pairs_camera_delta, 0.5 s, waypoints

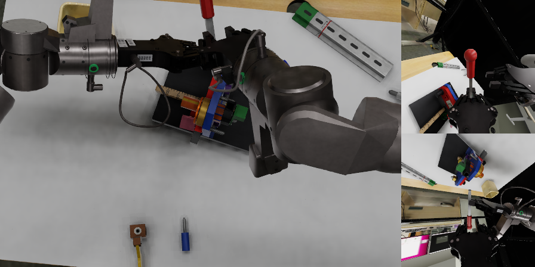R 25 -131 845, -28 -44 85, -95 26 -18, 24. L 13 -117 912, 96 -3 28, 27 45 -85, 8. Camera 1087, 0 -20 -98

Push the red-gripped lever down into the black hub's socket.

R: position x=-11 y=-23 z=+36 rotation rx=+0.8 ry=+0.5 rz=+0.2 grip=+1 | L: rotation rx=+0.1 ry=+0.0 rz=+0.0 grip=-8
